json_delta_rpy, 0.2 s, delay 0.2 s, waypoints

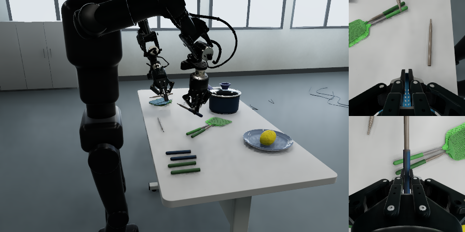R 378 -123 114, -1 25 -97, 95 31 7, 12. L 301 160 88, 15 -63 -76, -99 -13 -9, 8. Camera 69 -1220 509, 18 92 -35, 98 -19 0

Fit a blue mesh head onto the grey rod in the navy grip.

{"right": {"position": {"x": 0.1, "y": 0.4, "z": -0.1}, "rotation": {"roll": -0.1, "pitch": 0.2, "yaw": -0.8}, "grip": 0.00}, "left": {"position": {"x": 3.4, "y": -46.3, "z": 4.3}, "rotation": {"roll": -7.8, "pitch": -0.2, "yaw": 6.3}, "grip": 0.00}}
